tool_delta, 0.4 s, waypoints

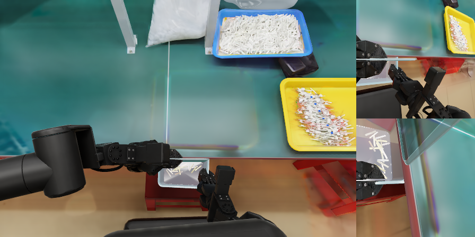R 79 912 133, -13 76 63, 98 21 -5, 5. L -19 732 146, 65 76 10, -1 14 -99, 5. Camera 847, -2 94 35, 100 2 0

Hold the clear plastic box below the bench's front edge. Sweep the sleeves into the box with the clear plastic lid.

R500500500500500500495 L503498490501500500495
